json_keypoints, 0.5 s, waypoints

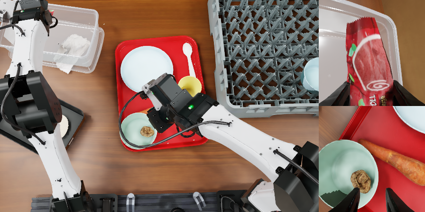R 255 30 117, 20 39 -90, 61 -77 -20, 28. L 598 426 139, 54 49 -68, 83 -21 51, 42. Camera 43 32 891, 30 -2 -95, -3 -100 1
{"right": {"points": [231.8, -17.0, 224.5, 240.8, 48.5, 121.5, 270.2, 11.7, 111.9]}, "left": {"points": [533.0, 367.1, 221.2, 623.9, 419.2, 154.9, 572.0, 432.3, 123.2]}}

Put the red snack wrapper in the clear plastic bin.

{"right": {"points": [233.0, -8.9, 175.8, 240.0, 53.0, 70.4, 267.8, 14.8, 60.9]}, "left": {"points": [543.2, 370.5, 165.0, 607.5, 423.8, 78.3, 589.8, 427.6, 69.8]}}
